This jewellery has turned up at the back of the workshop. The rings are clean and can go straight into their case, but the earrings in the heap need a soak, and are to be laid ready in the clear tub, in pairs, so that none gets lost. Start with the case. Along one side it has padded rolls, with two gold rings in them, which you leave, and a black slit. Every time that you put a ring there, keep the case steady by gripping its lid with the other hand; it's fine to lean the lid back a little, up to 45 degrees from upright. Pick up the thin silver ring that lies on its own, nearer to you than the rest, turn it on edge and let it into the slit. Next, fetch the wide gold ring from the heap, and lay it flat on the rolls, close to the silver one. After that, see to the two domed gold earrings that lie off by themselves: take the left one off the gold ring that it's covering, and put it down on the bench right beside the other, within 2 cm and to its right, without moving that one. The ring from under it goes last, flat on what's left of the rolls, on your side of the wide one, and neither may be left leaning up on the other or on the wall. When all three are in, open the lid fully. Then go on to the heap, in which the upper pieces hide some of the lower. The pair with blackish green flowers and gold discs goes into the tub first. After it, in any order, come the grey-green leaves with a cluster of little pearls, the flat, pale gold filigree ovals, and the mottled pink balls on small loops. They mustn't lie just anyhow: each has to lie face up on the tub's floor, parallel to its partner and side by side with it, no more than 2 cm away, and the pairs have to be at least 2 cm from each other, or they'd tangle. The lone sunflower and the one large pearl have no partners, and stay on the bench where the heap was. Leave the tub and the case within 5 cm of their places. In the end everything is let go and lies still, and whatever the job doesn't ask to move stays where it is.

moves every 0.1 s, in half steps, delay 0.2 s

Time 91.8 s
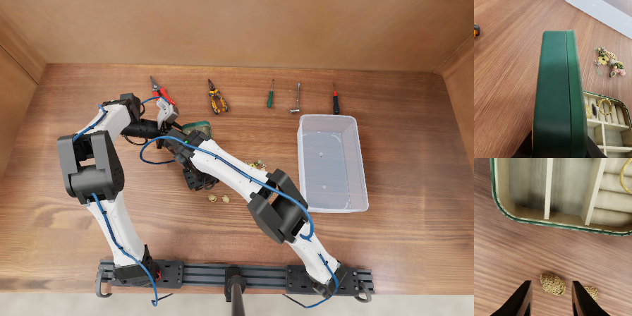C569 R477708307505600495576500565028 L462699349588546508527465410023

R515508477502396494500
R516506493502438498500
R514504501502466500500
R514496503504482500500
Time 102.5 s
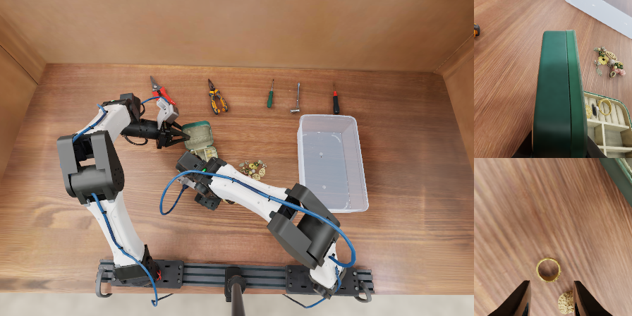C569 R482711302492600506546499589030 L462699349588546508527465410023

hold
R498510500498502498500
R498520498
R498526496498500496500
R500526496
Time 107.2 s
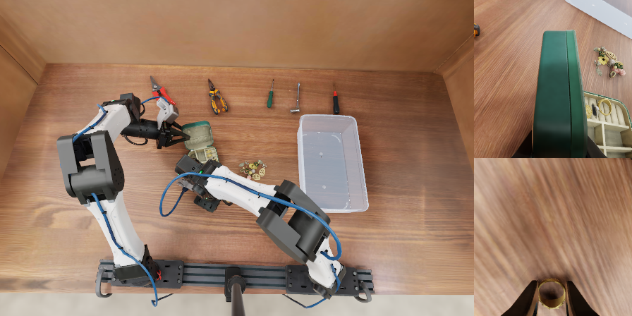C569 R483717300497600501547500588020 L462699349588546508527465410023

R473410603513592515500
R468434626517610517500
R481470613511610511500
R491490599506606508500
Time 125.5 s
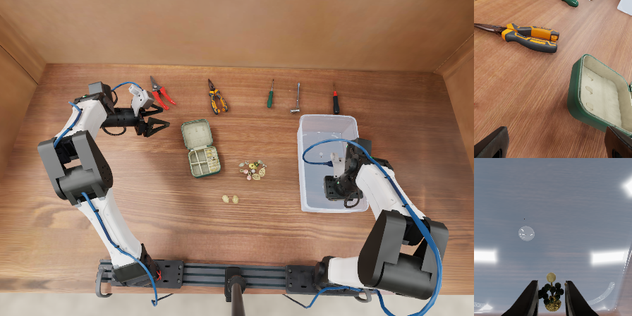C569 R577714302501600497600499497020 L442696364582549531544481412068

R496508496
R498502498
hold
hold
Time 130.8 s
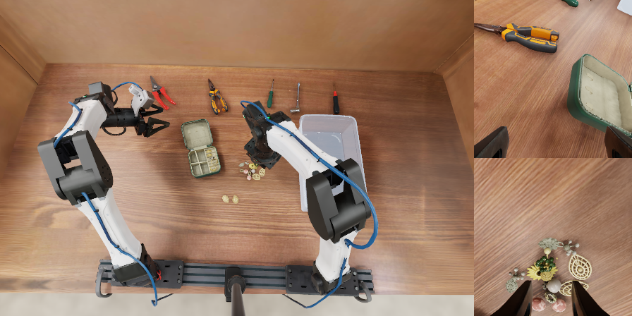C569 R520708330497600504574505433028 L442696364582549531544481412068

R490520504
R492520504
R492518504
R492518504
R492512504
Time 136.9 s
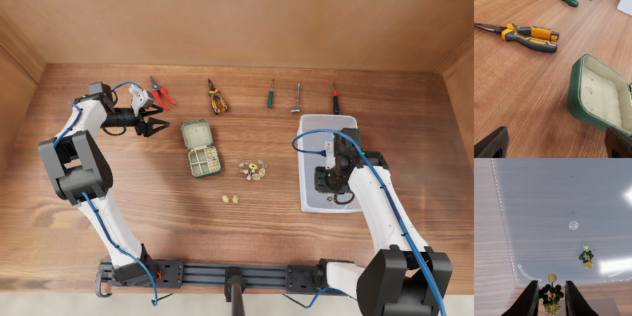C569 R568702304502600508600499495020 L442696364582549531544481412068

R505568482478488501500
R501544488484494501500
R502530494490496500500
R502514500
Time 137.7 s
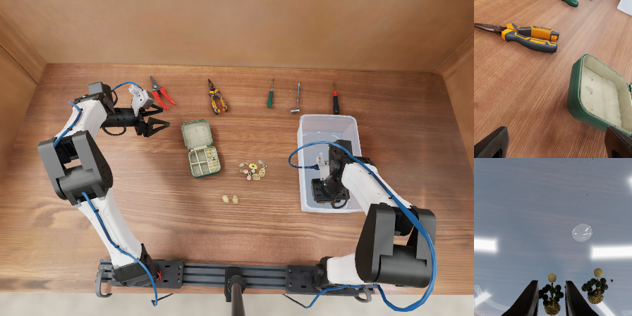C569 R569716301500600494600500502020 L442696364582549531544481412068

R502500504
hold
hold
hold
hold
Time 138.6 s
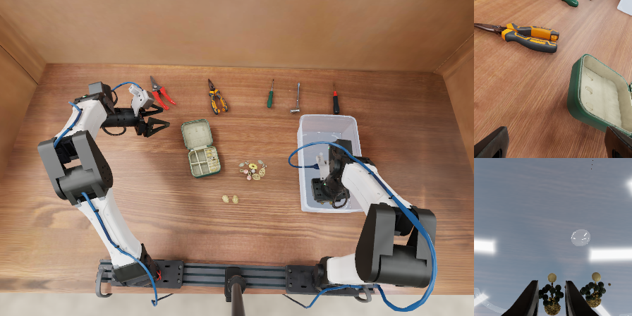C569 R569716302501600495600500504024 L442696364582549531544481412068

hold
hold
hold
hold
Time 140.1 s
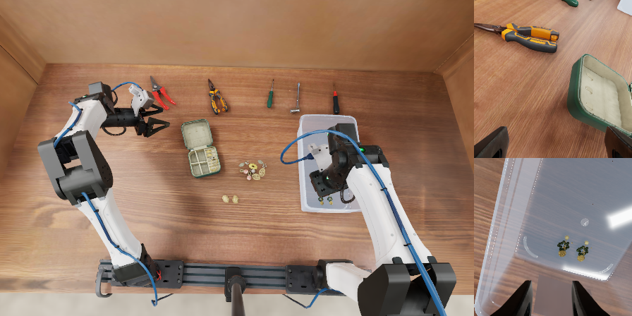C569 R559686305503600508587494548028 L442696364582549531544481412068

R408506553497338480500
R403528555497338480500
R397542559499336480500
R396560553501336478500
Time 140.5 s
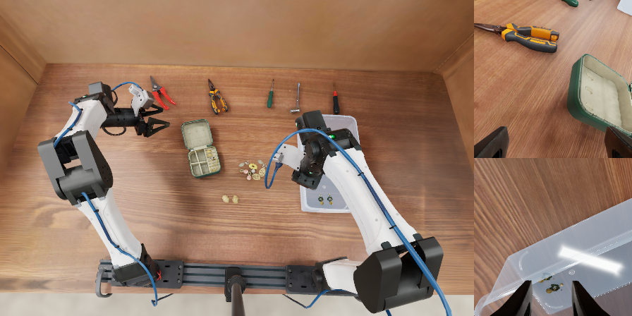C569 R545687313504599509525490596028 L442696364582549531544481412068

R398568551501334478500
R414574542499350478500
R426578536497364478500
R449564525497404484500
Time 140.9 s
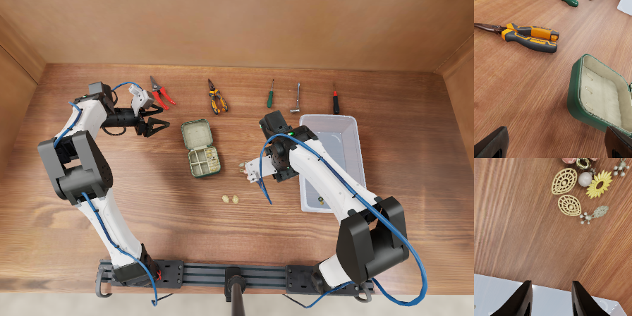C569 R529700321504599513448490585028 L442696364582549531544481412068

R469550514496438490500
R482534507496466494500
R490530500496480494500
R492522496496488496500
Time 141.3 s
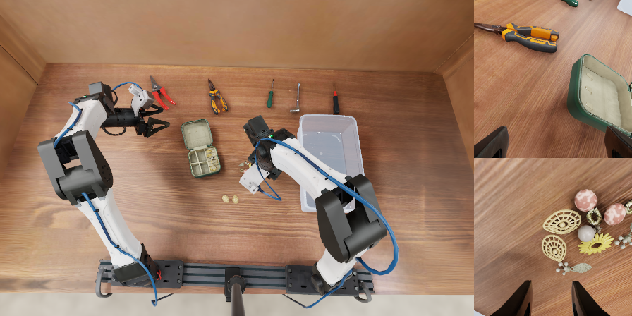C569 R524709325504599514420494560028 L442696364582549531544481412068

R492518494496490496500
R494516492494492496500
R494516492494494496500
R492516492494494498500
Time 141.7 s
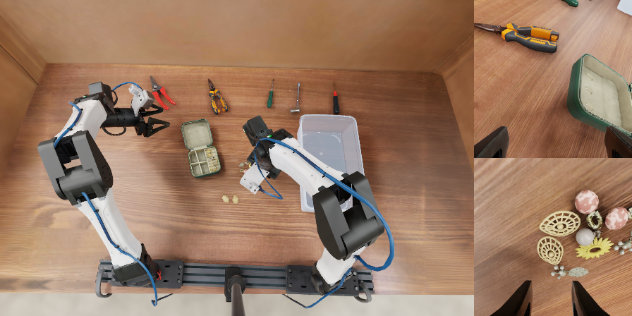C569 R523709325504599515419494558028 L442696364582549530544481412068

R492514492496494498500
R494510494496494498500
R494506496
R498504498
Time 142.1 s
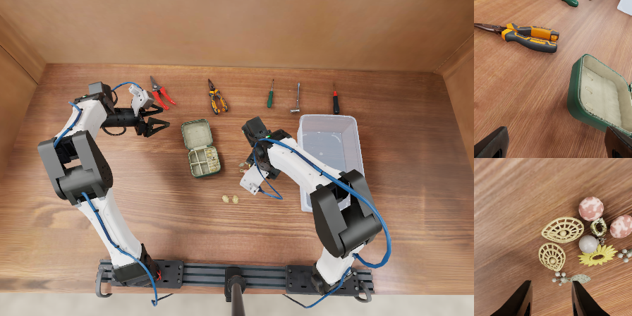C569 R523711325504599513417496556028 L442696364582549530544481412068

hold
R498496500
R498496500
R498496502
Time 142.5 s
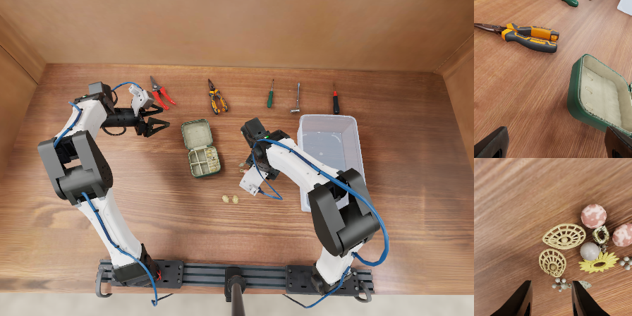C569 R523711324505599513417497556028 L442696364582549530544481412068

R496496504
R498496504
R498496504
R498496504
R498496504
R498496504
R498498502
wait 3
R498508500498500500500
R498520498496500498500
R498526496
R500530494494502496500
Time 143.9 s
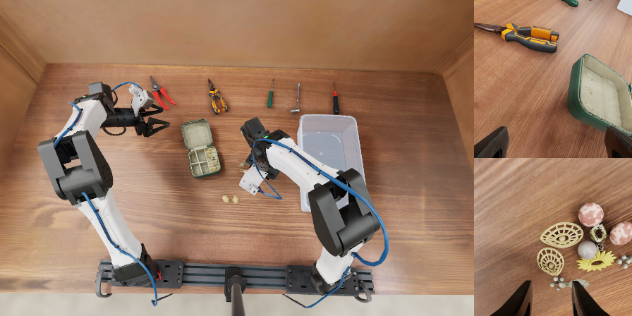C569 R523712325505599512417497556028 L442696364582549530544481412068

R500524496
R500522498
R500518500498502500500
R500516498
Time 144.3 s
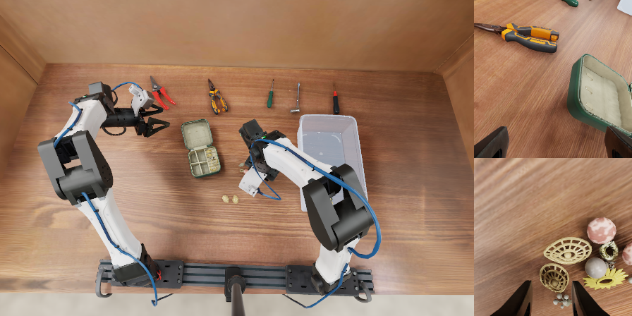C569 R522715324506599510417500555028 L442696364582549530544481412068

R502514498
R500510498
R500508500
R500508500
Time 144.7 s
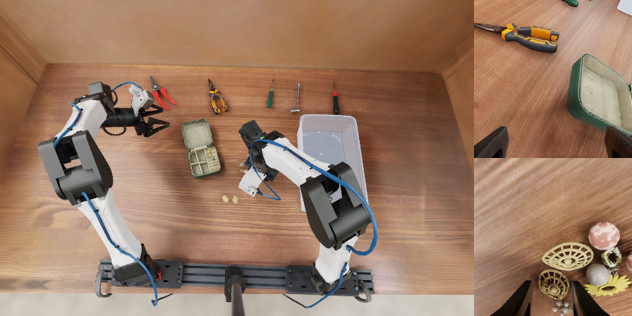C569 R523716324507599509417501555028 L442696364582549530544481412068

R500508500
R502506498
R502504496
R502504496
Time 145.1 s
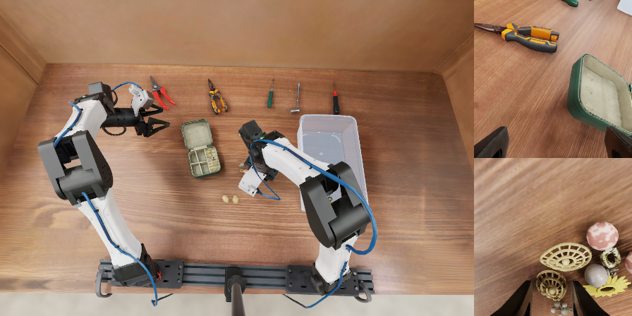C569 R522717324507599509417501555028 L442696364582549530544481412068

R502504496
R502504496
R502504496
R502504496
R502504496
R502504496
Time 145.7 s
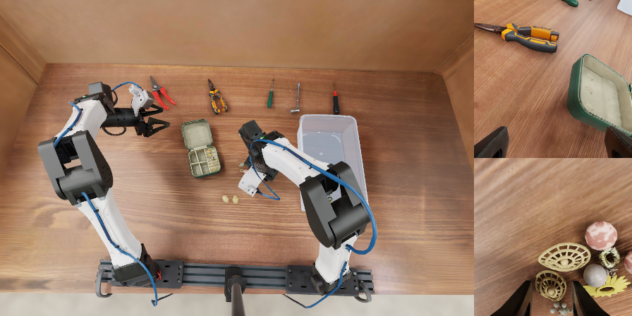C569 R522717324507599509417500556028 L442696364582549530544481412068

R502504496
R502504496
R502504496
R502504496
R502502496
R502502496498500500495
R502504496498500500495
R502504496498500500494
R500504498498500500494
R498502498498500502494
R498502498498500502494
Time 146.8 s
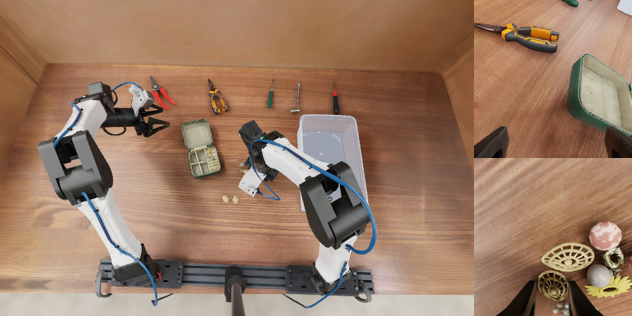C569 R523717324507599509417501556021 L442696364582549530544481412068

R498502498498500502495
R498502498498500502495
R498502498498500502507
hold
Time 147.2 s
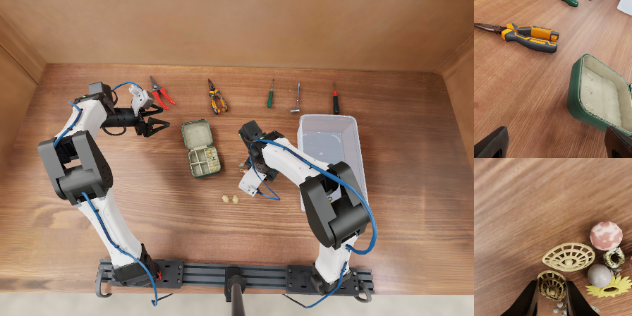C569 R523717324507599509417501556020 L442696364582549530544481412068

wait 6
R498494498
R498486496500500502500
R498474498504500504500
R496462502506500506500
R496448502510500508500
R496432506514500509500
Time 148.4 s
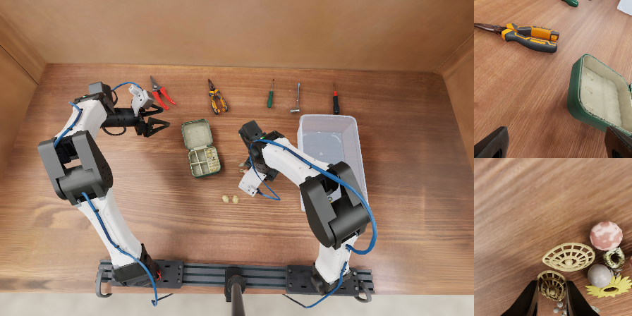C569 R523717324507599509417501556020 L442696364582549530544481412068

R518390505515538511500
R540356502511576513500
R559346511513614515500
R568348531523636519500
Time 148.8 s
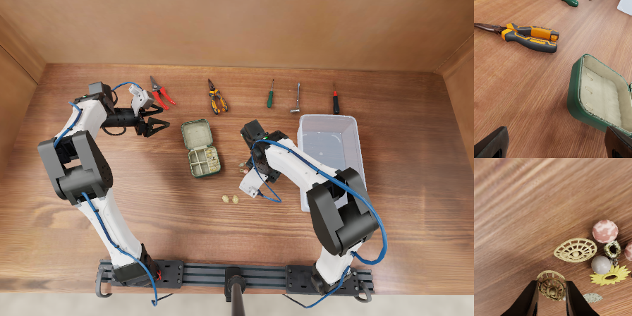C569 R526709318507600503425503566020 L442696364582549530544481412068

R575370526521646517500
R581388516519650517500
R581406514517652515500
R580414508517654513500
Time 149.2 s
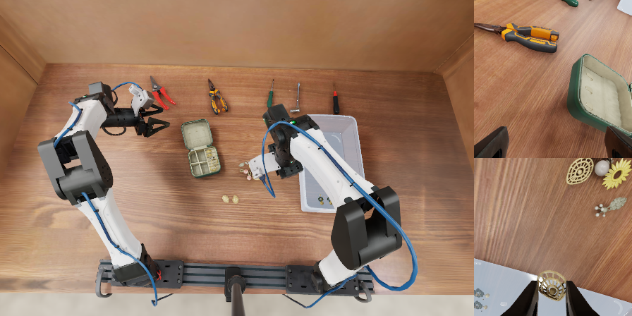C569 R539693319506600501485500599020 L442696364582549530544481412068

R574430508517654511500
R572442506516654509500
R568460505514654507500
R568474503512654505500
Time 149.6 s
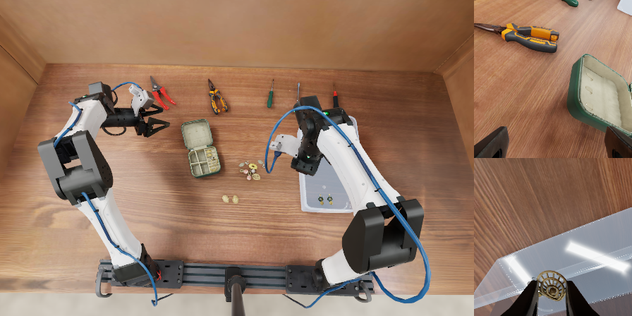C569 R552688318503600498558500581020 L442696364582549530544481412068

R570504497510654506500
R572530491508654506500
R566566489506624504500
R558586489506596502500
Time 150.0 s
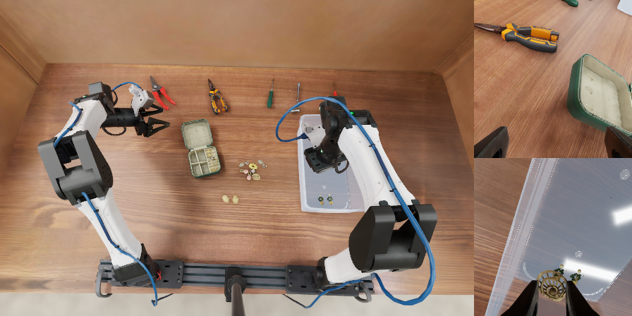C569 R563692317500600497599501517020 L442696364582549530544481412068

R538586490498560500500
R526582491490536500500
R514562497488516499500
R510544500488508499500
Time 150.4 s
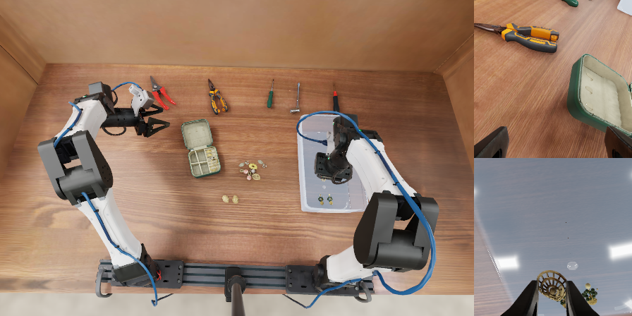C569 R570711315497600495597502477020 L442696364582549530544481412068

R508522506494504496500
R508512510498502496500
R509498514
R509496514
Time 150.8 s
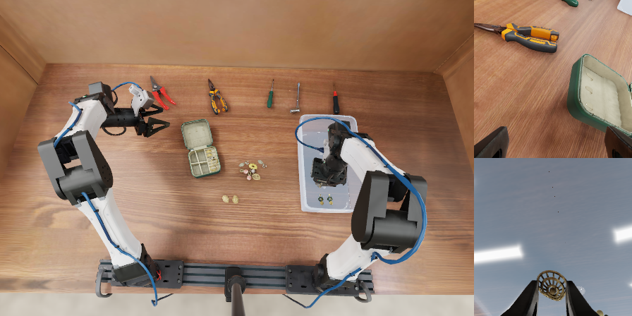C569 R569716314496599489597501475020 L442696364582549530544481412068

R509496516
R509494516
R509494514
R509496514
R509496516
R509496514
R511490515506500496500
R511484515506500496500
R511484521510500496500
R513482525512500495500
R515482527512502495500
R515482529514502495500
R515482529514502495500
R515482527512502495500
R515482527512502495500
R515482529512502495500
R515482529512502495500
R515482529512502495500
R515482529512502495500
R515482529512502495500
R515478529514502495500
R515476527514502495500
R515474527514502495500
R515474527514500495500
R515474527514500495500
R515474527514502495500
R515474527514502495500
R515474527514502495500
R513474525514500495500
R507476518510500496500
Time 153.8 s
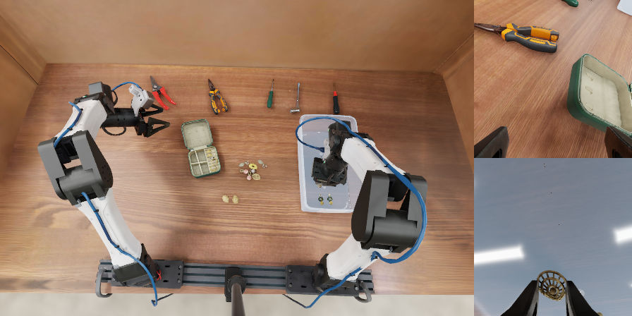C569 R570716315496600491596501474020 L442696364582549530544481412068

R505482512506498496500
R504490504
R502498498
R502498496
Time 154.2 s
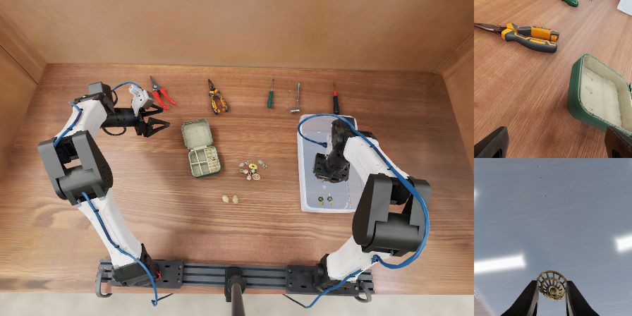C569 R571713318497600496596502473020 L442696364582549530544481412068

hold
hold
hold
hold
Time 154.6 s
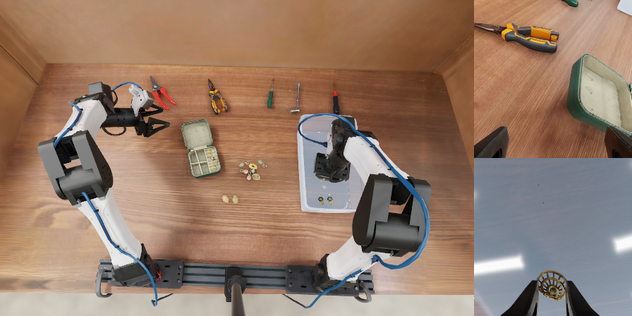C569 R571713318498600496596501474020 L442696364582549530544481412068

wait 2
R496504494498500502500
R493510488494498502500
R491512486492498502500
R491516484490498502500
R493518488492498502500
R494518490492498502500
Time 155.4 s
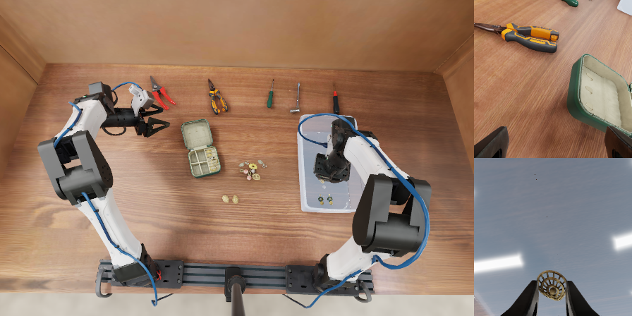C569 R571713317498600494596500474020 L442696364582549530544481412068

R494518492492498502500
R494518492492498502500
R494518492494498502500
R494520492494498502500
R494518492492498502500
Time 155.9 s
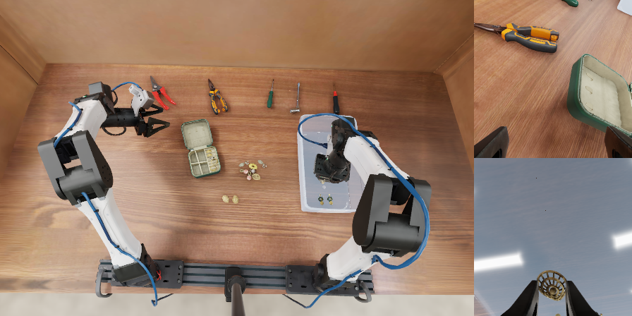C569 R571713317498600494596500474020 L442696364582549530544481412068

R494516490494498502500
R494510496
R496504496
R498504496
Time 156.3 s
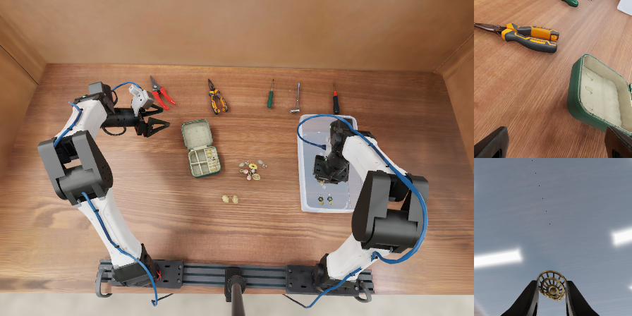C569 R571715316498600491597500474020 L442696364582549530544481412068

R498502496
R498504496
R500502496
R500504496
R500504496
R498502496
R500502496
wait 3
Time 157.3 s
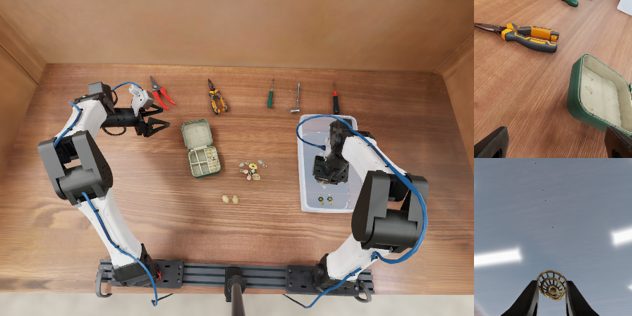C569 R571715315498600491597500475020 L442696364582549530544481412068

hold
R500500500500502500514
R500500500500502500508
hold
hold
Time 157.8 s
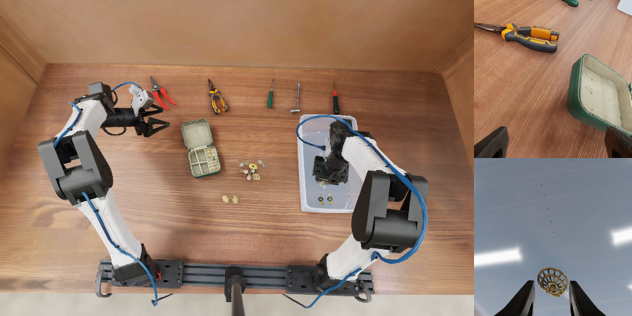C569 R571715315498600490597500475030 L442696364582549530544481412068

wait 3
R500484500504500500500
R500468502508500500500
R500440502514500497500
R500412502522500497500
R490372504520496497500
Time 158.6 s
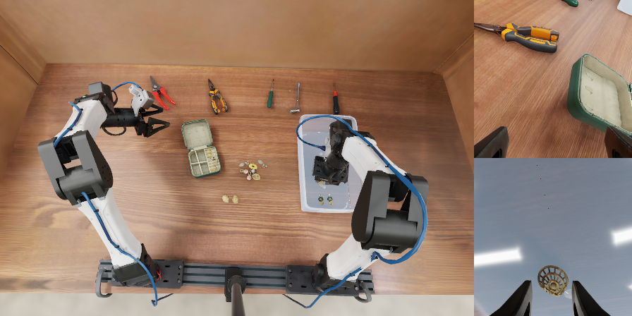C569 R571712315498600493597500475029 L442696364582549530544481412068

R480348507514490497500
R443348527518454497500
R412358540524422499500
R378406534522394499500
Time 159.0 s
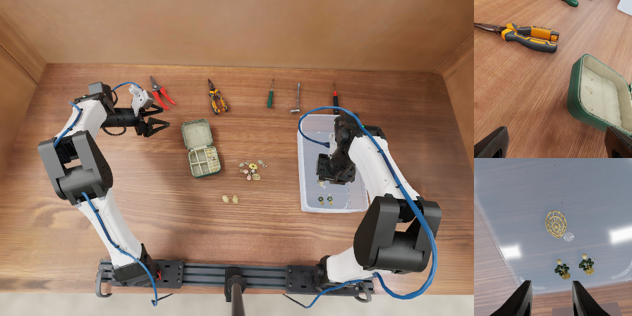C569 R567695313498600493598500481029 L442696364582549530544481412068

R363448531520380499500
R361498523516386499500
R367532521514394497500
R377568520510404496500
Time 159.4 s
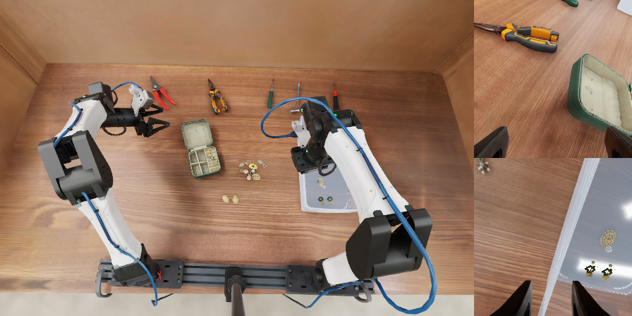C569 R543686317498600501592501538029 L442696364582549530544481412068

R386590508504408494500
R412596498500422492500
R434590495500432492500
R464568496500454492500
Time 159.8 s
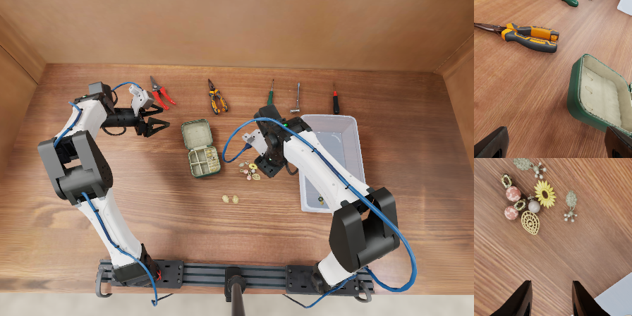C569 R522699320496600506564498577029 L442696364582549530544481412068

R486552497498470492500
R500536498498486494500
R506526500498492494500
R506516500500496496500
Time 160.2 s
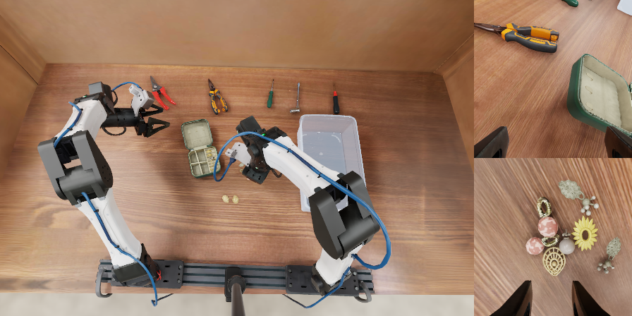C569 R516709320496600504549498587029 L442696364582549530544481412068

R504510502
R504506500
R506504500
R506504500
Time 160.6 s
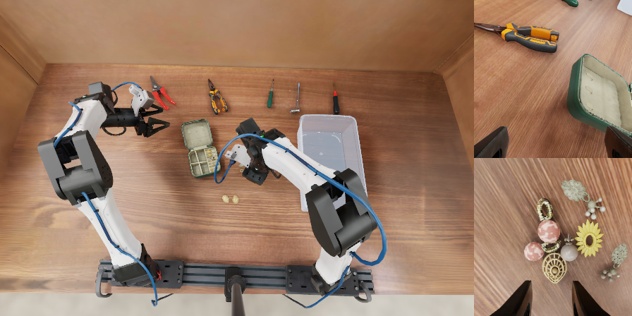C569 R517711320496600504549498587029 L442696364582549530544481412068

R504502502
R504502502
R504502502
hold
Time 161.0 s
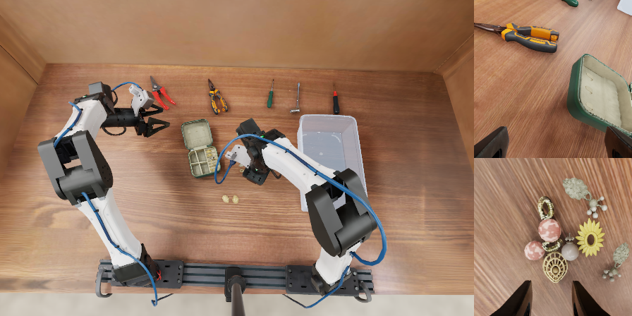C569 R517711320497600504548498588029 L442696364582549530544481412068

hold
hold
hold
hold
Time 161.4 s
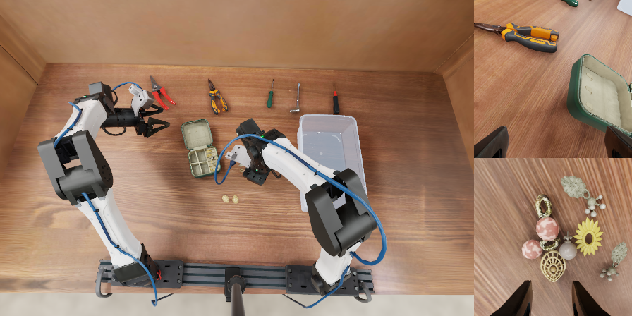C569 R517711320498600504547497588029 L442696364582549530544481412068

hold
R498510502498500498500
R498520502
R498524504496500498500
R496520504
R498516504
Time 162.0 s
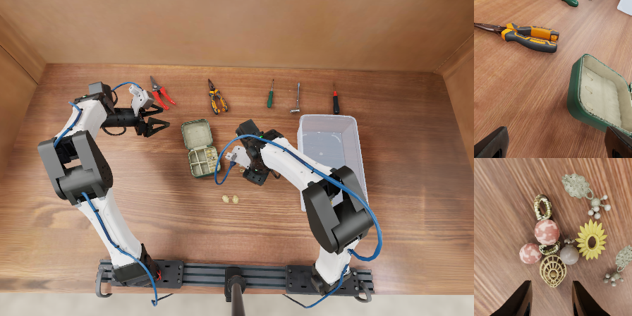C569 R517714320499600503547498588029 L442696364582549530544481412068

R496512504498500500500
R498510502
R498508502
R498502502
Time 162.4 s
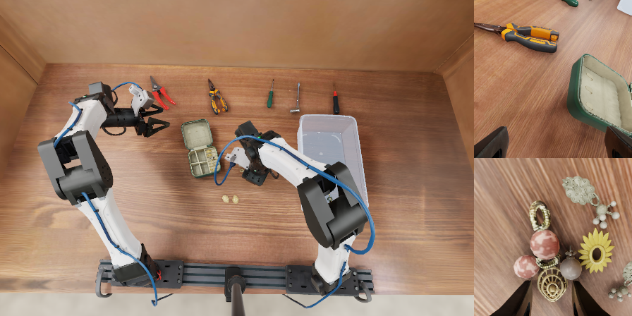C569 R517717320500600501547499588029 L442696364582549530544481412068

R498502502
R498502502
R498502502
R498502502
R498502502
R498502502
R498502502
R498502502500500500495
R498502502500500500495
R498502504500500500494
R500502504500500500494
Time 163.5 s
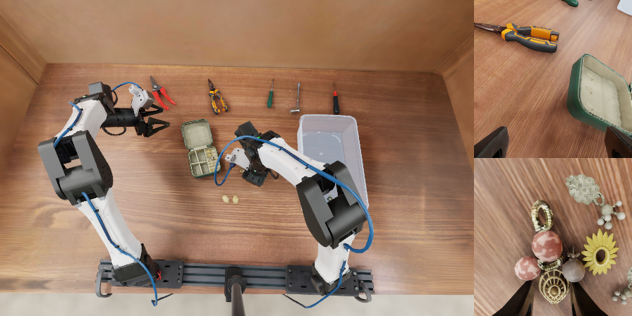C569 R517717319499600500547500588024 L442696364582549530544481412068

R500502506500500500494
R500502508502500498494
R502502508502502498494
R502502508502502498495
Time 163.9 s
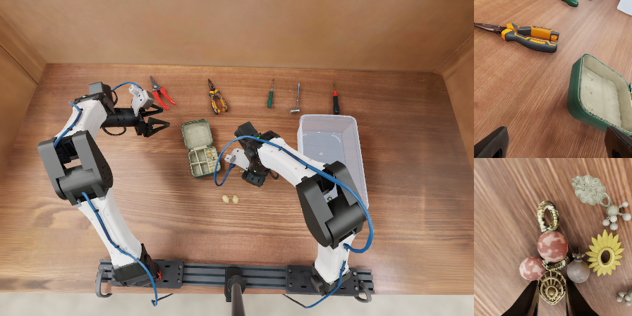C569 R517717319499600500547501588019 L442696364582549530544481412068

R502502508502502498495
R502502508502502498507
R502502508
R502502508
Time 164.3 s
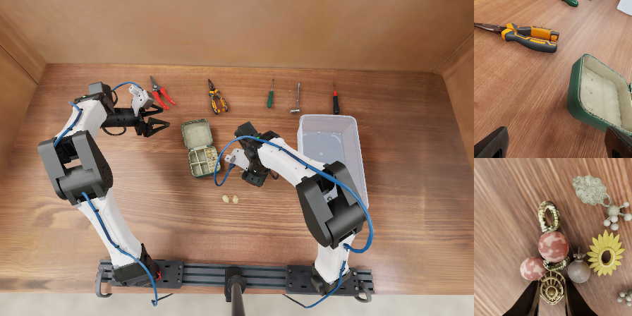C569 R517717319499600500547501588019 L442696364582549530544481412068

R502502508
R502502508
R502502508
R502502508
R502502508
R504494508
R506486506
R504474508506502500500
R502462510508502502500
R501446512512502503500
R501432514516502507500
R523388513516516509500
R546350508514530509500
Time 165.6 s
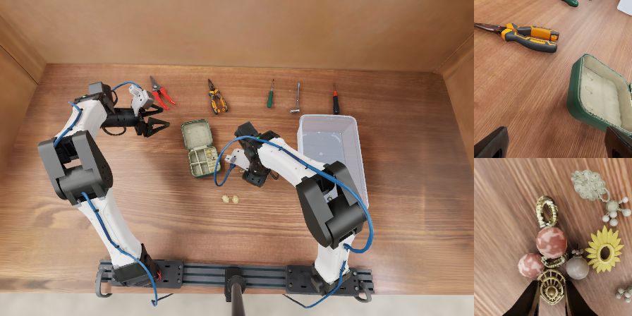C569 R518714319500600501547499588019 L442696364582549530544481412068

R579338512514548509500
R593340525521560511500
R615364520518570509500
R627386512516576509500
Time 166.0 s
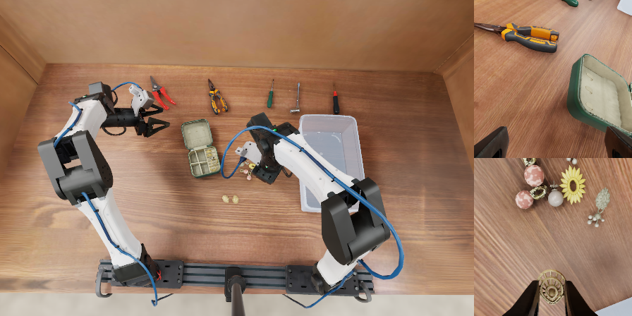C569 R530697318501600501562498579019 L442696364582549530544481412068

R638418505516582507500
R644440501516586507500
R642484493514584505500
R637526483510580506500
